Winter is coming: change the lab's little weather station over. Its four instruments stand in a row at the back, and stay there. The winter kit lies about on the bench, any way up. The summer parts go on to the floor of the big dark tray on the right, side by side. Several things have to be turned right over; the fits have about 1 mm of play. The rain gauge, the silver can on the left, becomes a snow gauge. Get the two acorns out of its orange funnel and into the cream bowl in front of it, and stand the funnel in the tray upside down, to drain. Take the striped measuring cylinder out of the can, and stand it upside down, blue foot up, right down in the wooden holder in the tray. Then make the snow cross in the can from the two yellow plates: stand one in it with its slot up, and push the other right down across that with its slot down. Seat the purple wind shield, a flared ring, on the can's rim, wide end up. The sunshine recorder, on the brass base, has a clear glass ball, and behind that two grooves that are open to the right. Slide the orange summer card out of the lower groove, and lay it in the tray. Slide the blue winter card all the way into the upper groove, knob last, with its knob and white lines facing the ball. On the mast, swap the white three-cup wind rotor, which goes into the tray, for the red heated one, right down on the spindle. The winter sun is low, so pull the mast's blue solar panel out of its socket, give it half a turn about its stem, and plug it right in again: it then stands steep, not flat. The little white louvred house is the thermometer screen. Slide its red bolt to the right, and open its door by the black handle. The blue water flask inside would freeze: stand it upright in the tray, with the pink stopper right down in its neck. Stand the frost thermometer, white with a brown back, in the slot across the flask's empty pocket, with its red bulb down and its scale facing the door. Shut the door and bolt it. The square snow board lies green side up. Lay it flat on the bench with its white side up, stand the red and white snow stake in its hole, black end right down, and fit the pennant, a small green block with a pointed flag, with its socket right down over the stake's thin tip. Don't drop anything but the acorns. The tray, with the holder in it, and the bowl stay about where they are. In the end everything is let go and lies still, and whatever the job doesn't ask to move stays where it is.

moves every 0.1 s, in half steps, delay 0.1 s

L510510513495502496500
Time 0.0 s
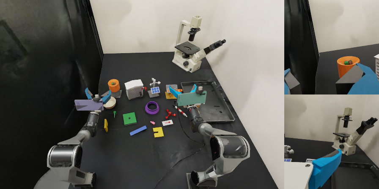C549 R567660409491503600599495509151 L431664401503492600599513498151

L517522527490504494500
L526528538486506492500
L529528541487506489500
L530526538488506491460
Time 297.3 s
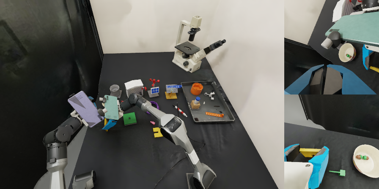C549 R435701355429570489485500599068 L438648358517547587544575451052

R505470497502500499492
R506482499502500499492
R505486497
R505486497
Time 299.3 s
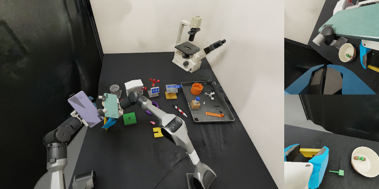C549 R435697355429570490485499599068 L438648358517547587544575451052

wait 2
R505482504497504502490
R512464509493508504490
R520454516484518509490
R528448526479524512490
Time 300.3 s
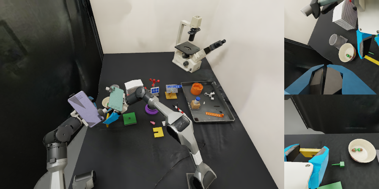C549 R441686358424564491501515599068 L438648358517547587544575451052

R532464542466538517490
R533464543466538517490
R533464543466538517490
R534466545466538517490
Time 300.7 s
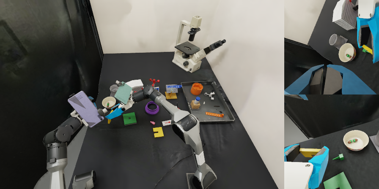C549 R446682362419558494516532594068 L438648358517547587544575451052

R534464545467538518490
R536464544467538518490
R536464544467538518490 L502504503503498501500
R537464546465538519490 L502510508505496502500
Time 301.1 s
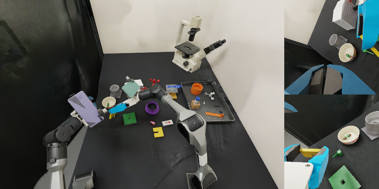C549 R452676368414550502531551580068 L438648358517547587544575451052

R537466546465538519490 L502512515514492504500
R538466548466538521490 L501508518519490505500
R540466547466538521490 L505502525527492508500
R540466547466538521490 L508496530533494509500
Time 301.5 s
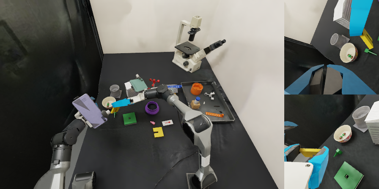C549 R458671374411544510540567563068 L439652361513543589543579456052

R540466547467536523490 L514494533538498511500
R541466546467536523490 L518490533538502511500
R542466547465536524490 L524490530538506511539
R543468545465538524490 L528490526538510511539
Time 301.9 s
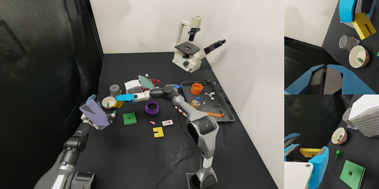C549 R464666380409537521543580543068 L441654366510527596538588471060

R546468546466538526490 L533496523535512510524
R546470546466536526490 L536500519534512511506
R546472546470534524490 L541506516531514510500
R544474542471532523490 L543510512528516510500
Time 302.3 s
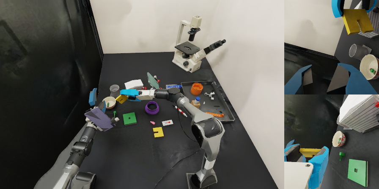C549 R471661386410531532539590520068 L446654369515509598532594487091

R538480536475528521490 L551512506526522506500
R533484530480524518490 L559514499524526503500
R527488524484518513490 L563514495520526498500
R522490520488514511490 L554512495513524495500
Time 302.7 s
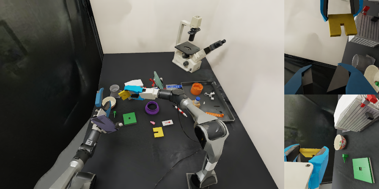C549 R476658390413528540532594505068 L454659371526497596526596495091

R519492517490510510490 L542506497509518495500
R513494516492508507490 L537504500506516494500
R510496513494506506490 L528504505503512494500
R509496511496506505490 L523506505502510495500
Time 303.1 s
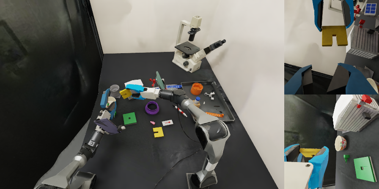C549 R477658391413527542530595501068 L461661370535493593528596497091

R508496510497504504490 L519504505502508495500
R508498510497504504490 L514502504501506497500
R508498510496504505490 L513500507501506497500
R508498510496504505490 L513498511
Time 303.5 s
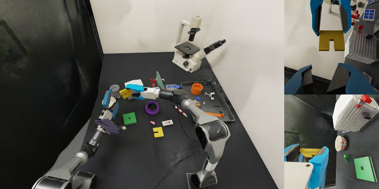C549 R478657391414526543529596501068 L464662371539491591530595496091

R508498510496504505490 L512496514
R508498510497504504490 L510490510
R508498510497504504490 L506490506
R508498510497504504490 L503490505
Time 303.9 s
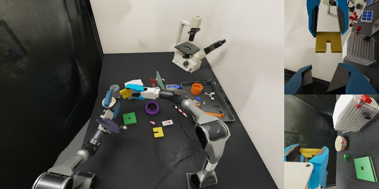C549 R478657392414526543529596500068 L466663372541492591530595495091

R508498510496504505490 L500490504
R508498510496504505490 L500490504
R508498510497504504490 L500488504
R508500510497504502490 L500488504
R508500510497504502490 L500490504
R507500508497504504490 L500490504
R507500508 L500490504
R508500510 L500490504
R508498510 L500490504
R508498510 L500490504
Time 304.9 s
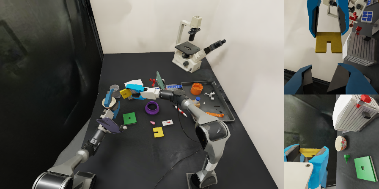C549 R478658392414526543529596500068 L466663372541492591530595495091

R508498510 L506488519
R508498510 L513488536505498497500
R508498510 L510488531
R508498510 L510484531506496499500
R507498508 L510484531
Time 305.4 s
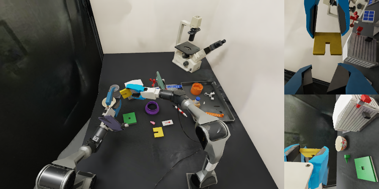C549 R478657392414526543528596500068 L467663376540491591530595495091

R503500505 L509486529
L507488526
L508490523
L507490521
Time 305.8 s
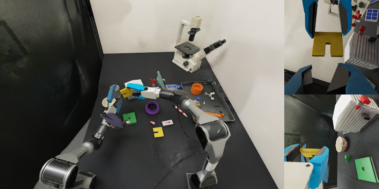C549 R478657393414525544528596499068 L469662381540491591530595497091

L506490519
L506490519
L508492518
L505494518
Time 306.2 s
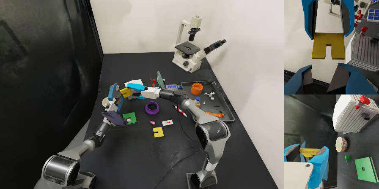C549 R478657393414525544528596499068 L470661383540490591530595497091

L502496512
L500496509
L501496506
L500498504
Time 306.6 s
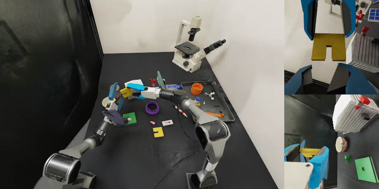C549 R479657393414525544528596499068 L471661384540490591531595497091

L500498504
L500498504
L500498504
L500498504
L500498504
L500500504
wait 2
L498500501499500498492
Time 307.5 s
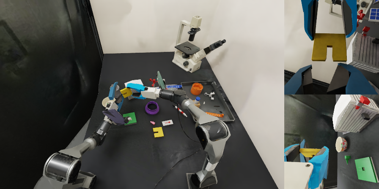C549 R478657393414525544528596499068 L471661385539490591531595498091

L498498501499500498492
L498498501499500498485
L500498500499500498485
L502498499501500497485
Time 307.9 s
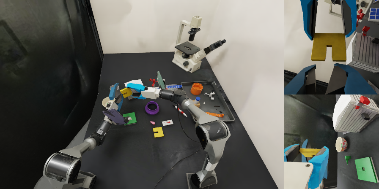C549 R479657393414525544528596499068 L471661385539490591530595497075

L502498499501500497485
L500500500500500500485
R500496500 L502502499500500500485
R500496500 L502502499500500500492
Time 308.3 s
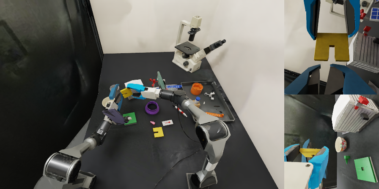C549 R479658393414526545528596499068 L470660385539489592531595498063

L502502499500500500492
R499496498 L502502499500500500492
R499496498
R499496498
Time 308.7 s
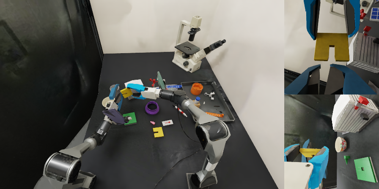C549 R479658393414526545528596499068 L470660385539489592531595498063

R499496498
R499496498
R499496498500500500525
R499496498500500500525
R499496498500500500516
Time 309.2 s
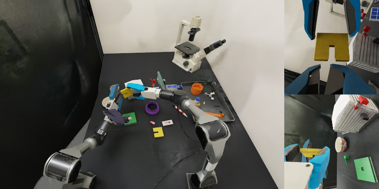C549 R479658393414526545528596499075 L471661385539489592531595498063

L499496498
L497496499
L499496498
L499496498
R514494492
R531490485 L501496497
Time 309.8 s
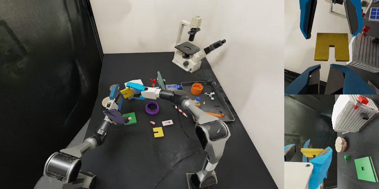C549 R479658393414526545528596498091 L471661385539490592531595498063

R540490478 L501496497
R543498478 L501496497
R537504480
R529508482 L499496498
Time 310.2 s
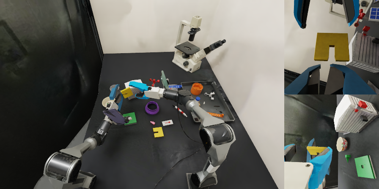C549 R484653391414524545527596500091 L471661385539490592531595498063

R521508484
R518508488
R518508488
R520510487
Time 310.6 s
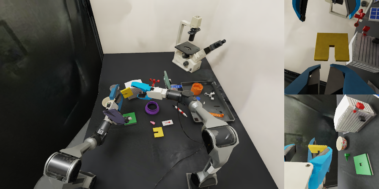C549 R487653389414524545527596500091 L471661385539490592531595498063

R520510487
R518510488
R513510490
R508512493
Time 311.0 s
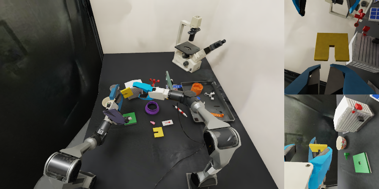C549 R489652388414524545527596500091 L471661385539490592531595498063

R506512494
R506514494
R506514494
R504514495
R504512495
R505512497
R505512497
R505512497
R505512497
R505512497
R505512497
R503508496
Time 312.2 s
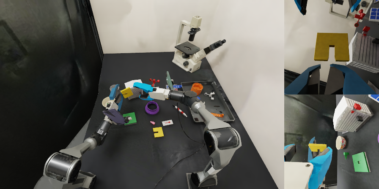C549 R490653387414525545527596499091 L471661385539490592531595498063

R501504497
hold
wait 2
L493502508499496507490
L486502517501492513490
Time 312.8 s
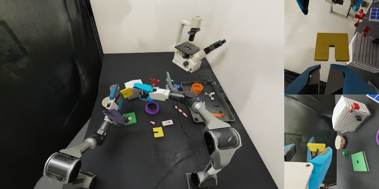C549 R490653387414525545528596499091 L471661385539490592531595498063

L480504530499488523490
L474502540499484530490
L469504547498480538490
L466504551495478541490
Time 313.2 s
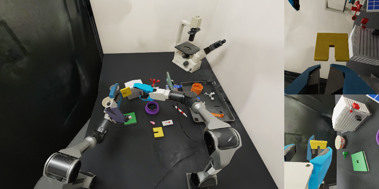C549 R490653387414525545528596499091 L468662389535495593519598499063

L465506552493480545490
L469510551491482546490
L473512550489486547490
L471514550487488546490
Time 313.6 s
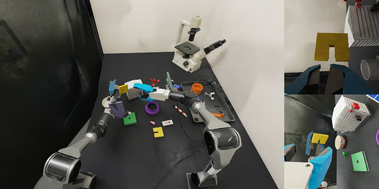C549 R490653387414525545528596499091 L463662396526504596494600497063

L474520551485490547490
L475524550482492546490
L478524547481496547490
L480524546478498547490
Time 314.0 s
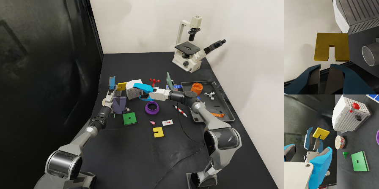C549 R490653387414525545528596499091 L460663403519514597472596491063

L482522546478502547490
L484522545478504547490
L484524545477508545490
L485524543477512545490
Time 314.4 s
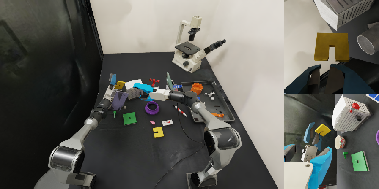C549 R490653387414525545528596499091 L456664411514530594446582482063

L487522542478514542490
L487520542479518544490
L487520542479522541490
L487520539478524539490
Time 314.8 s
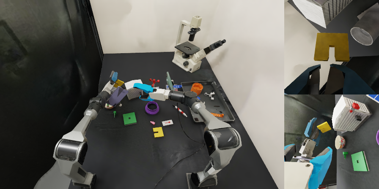C549 R490653387414525545528596499091 L453665417512542590429567479063

R510504492500500496500 L490520535480526538490
R516508484501500490500 L492520534482530537490
R508524482504500482500 L492520532483532535490
R495536487506500474500 L493520529484536534490
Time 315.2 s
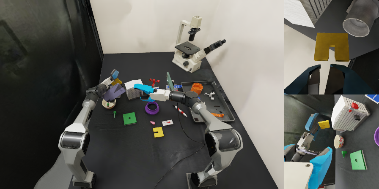C549 R491654385415528544531595500091 L449667425514554583412546485063

R482550501513502465500 L496520525487538530490
R468556509517504461500 L498520522489540529490
R465550519524504461492 L500522516490540528490
R463542528529504461492 L502524512491542525490
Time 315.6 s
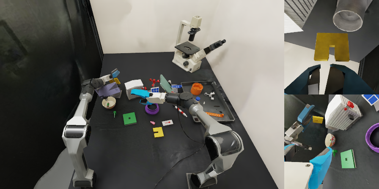C549 R489662382419539545545589504091 L447668429519561577405530499063

R464534534534502463485 L502528508492542523490
R464536538535502464485 L505530504494540522490
R466544537535502464485 L505534502494534517490
R466548537535500464485 L509536500495530512490
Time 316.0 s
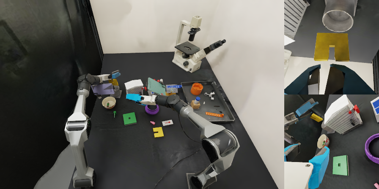C549 R480669384428548551564574520070 L444671432526567570403515521063

R467550535537498464485 L511538499494522506490
R467550535538498465485 L511538499495516503490
R467550535540498464485 L509532500496510500490
R468552534540496464490 L509526500496506497490
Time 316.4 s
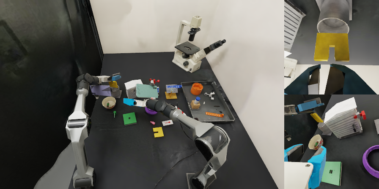C549 R475677386435551557574559532050 L444676433529569566405511530063

R468556529540496464500 L510518497
R469556526540494464500 L510516497
R462552523541494466500 L509510500
R457548522542492468500 L509506500
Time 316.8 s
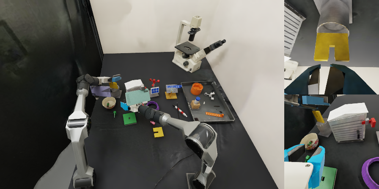C549 R468686388442551564581537544041 L444679432530570565406511531063

R453540519542492472500 L510504501
R456528520538492477500 L510504501
R462512519530494484500 L510504501
R467500523526494490500 L509502500
